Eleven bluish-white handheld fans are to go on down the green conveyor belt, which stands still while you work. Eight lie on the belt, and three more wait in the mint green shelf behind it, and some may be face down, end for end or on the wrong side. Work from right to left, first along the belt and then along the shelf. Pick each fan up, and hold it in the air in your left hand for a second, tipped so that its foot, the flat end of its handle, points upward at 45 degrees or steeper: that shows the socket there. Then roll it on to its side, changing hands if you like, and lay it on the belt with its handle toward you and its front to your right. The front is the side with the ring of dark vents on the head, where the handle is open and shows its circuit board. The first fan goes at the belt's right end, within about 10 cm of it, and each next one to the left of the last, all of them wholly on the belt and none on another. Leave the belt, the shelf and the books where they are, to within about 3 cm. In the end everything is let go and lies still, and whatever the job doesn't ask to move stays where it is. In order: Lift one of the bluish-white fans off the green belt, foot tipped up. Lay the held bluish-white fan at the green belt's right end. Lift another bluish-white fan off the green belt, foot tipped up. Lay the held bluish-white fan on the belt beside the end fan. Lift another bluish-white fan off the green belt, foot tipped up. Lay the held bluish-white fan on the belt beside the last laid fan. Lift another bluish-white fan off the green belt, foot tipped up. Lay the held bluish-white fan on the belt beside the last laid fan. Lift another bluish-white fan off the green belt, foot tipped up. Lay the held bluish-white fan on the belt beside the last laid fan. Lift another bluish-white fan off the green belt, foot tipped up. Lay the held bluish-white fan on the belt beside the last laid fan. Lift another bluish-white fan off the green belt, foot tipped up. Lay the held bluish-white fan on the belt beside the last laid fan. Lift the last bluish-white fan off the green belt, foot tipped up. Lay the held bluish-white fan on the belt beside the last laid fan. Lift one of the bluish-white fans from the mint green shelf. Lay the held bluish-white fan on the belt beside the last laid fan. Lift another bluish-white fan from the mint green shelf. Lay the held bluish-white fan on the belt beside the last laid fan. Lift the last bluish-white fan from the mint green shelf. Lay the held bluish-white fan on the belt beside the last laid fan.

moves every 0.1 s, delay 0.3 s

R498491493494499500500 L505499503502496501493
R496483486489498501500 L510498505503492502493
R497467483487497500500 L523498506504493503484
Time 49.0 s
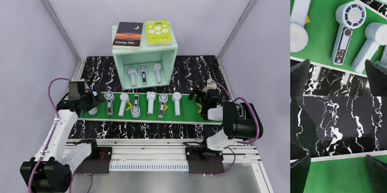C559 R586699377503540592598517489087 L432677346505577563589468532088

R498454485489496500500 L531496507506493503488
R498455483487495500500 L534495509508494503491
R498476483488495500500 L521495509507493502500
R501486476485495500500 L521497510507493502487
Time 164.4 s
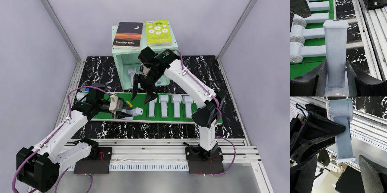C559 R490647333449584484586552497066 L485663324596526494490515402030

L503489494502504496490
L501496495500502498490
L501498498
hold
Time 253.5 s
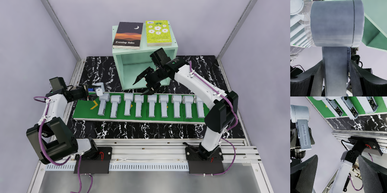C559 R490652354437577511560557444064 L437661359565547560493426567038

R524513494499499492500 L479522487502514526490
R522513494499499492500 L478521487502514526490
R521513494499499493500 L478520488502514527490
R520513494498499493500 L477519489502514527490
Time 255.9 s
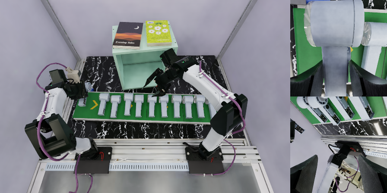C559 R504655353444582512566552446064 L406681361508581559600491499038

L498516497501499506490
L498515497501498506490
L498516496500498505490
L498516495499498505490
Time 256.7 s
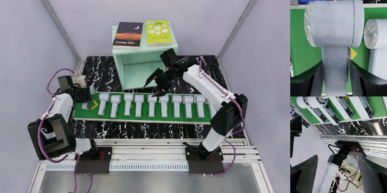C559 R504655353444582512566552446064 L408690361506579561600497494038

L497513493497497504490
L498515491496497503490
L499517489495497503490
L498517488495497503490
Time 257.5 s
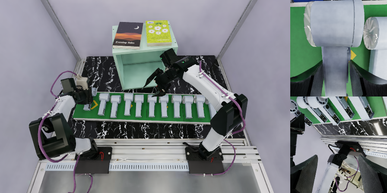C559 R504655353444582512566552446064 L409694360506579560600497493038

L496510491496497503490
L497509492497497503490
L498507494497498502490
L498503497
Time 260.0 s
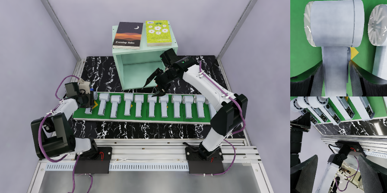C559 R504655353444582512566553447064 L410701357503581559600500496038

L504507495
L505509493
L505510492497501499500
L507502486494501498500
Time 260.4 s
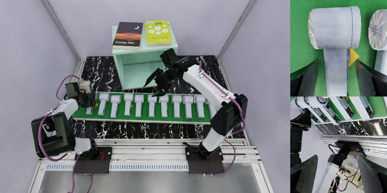C559 R504655353444582512566553447064 L409701359502580561600501495058

L508494481491501497500
L507474483492500497500
L505455487494500498500
L502439498
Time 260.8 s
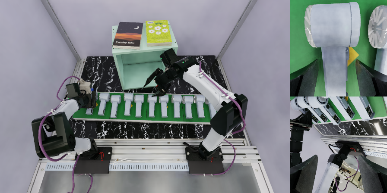C559 R504655353444582512566553447064 L410702357503581559600500495058

L501438500501500500500
L501452500501500500500
L501465500501500500500
L502479498
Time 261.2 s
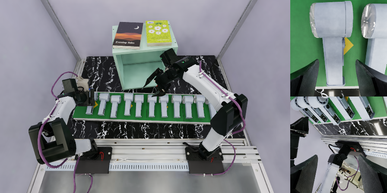C559 R504655353444582512566553447064 L410691356504582557600499495058

L502485499
L502489498
L501489499
L501489500
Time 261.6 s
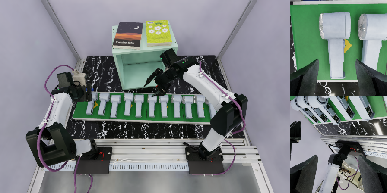C559 R504655353444582512566553447064 L410682357503581558600500495058

L501488500
L500489501
L501493500
L501496499
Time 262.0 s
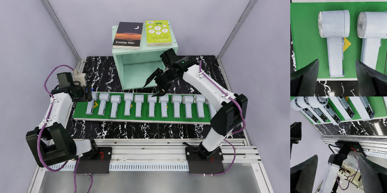C559 R504655353444582512566553447064 L410682357503582557600499495058

hold
hold
hold
hold
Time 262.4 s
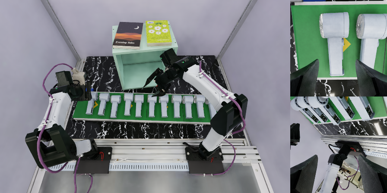C559 R504655353444582512566553447064 L411679357503581558600500495058

hold
hold
hold
hold
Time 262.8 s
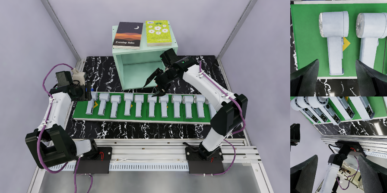C559 R504655353444582512566553447064 L411679357503581558600499495058

hold
hold
hold
hold
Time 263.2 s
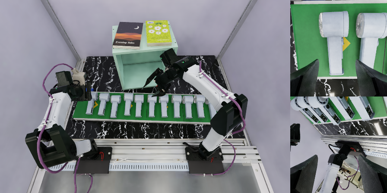C559 R504655353444582512566553447064 L411679357503581558600499495058

hold
hold
hold
hold
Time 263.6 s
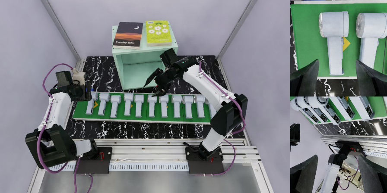C559 R504655353444582512566553447064 L411679357503581558600499495058

done
